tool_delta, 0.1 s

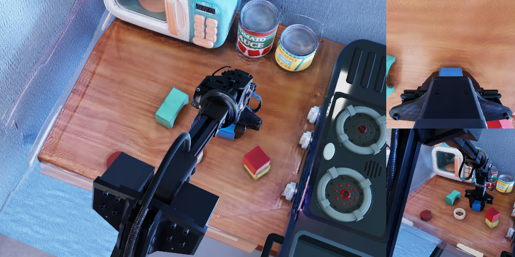R 56 763 294, 0 100 1, 96 0 -28, 30. Camera 781, 0 94 35, 100 0 0

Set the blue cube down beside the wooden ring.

R500500500500500500515
